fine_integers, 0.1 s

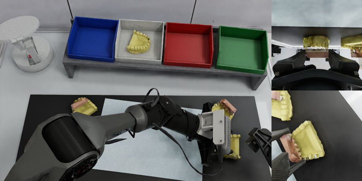R 189 -300 112, 42 8 -90, -60 -72 -34, 76. L 235 -237 54, -15 -83 -54, 99 -16 -2, 51. Camera 1 -1 770, 48 0 -88, -2 -100 -1
18851,-29977,11161,-26601,10411,-5441,7563,23546,-23729,5428,17701,15140,-9800,5117

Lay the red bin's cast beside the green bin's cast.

18947,-30247,11063,-26779,10261,-5485,7568,23355,-23842,6151,17800,14936,-9739,4034
